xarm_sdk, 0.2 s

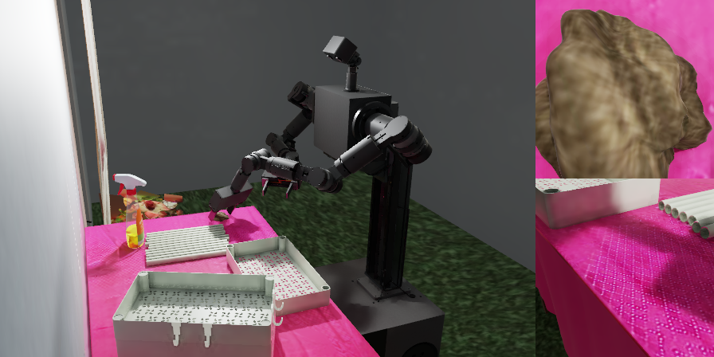R 303 -12 105, 56 80 -20, 82 -57 1, 86. L 514 -70 22, 24 -51 -82, -91 -42 0, 86. Camera 943 1682 825, -32 -88 -34, -94 34 0
right.set_servo_cartesian([303.5, -12.4, 105.0, 177.1, -78.5, 58.1])
right.set_gripper_position(849)
left.set_servo_cartesian([513.9, -69.6, 22.1, -179.8, -34.6, -65.0])
left.set_gripper_position(850)

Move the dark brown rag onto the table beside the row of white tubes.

right.set_servo_cartesian([303.6, -12.4, 105.0, 177.0, -78.5, 58.1])
left.set_servo_cartesian([513.9, -69.6, 36.2, -179.8, -34.6, -64.9])
left.set_gripper_position(847)
